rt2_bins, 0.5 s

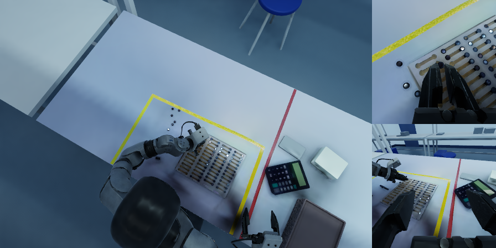R 168 -276 197, 88 40 -25, 39 -92 -7, 80. L 332 6 37, 59 -38 -71, -52 -85 2, 9. Camera 104 -38 964, 26 15 -95, 50 -87 0

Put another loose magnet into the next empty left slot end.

0 128 128 128 128 128 128 0 124 116 119 128 129 119 241
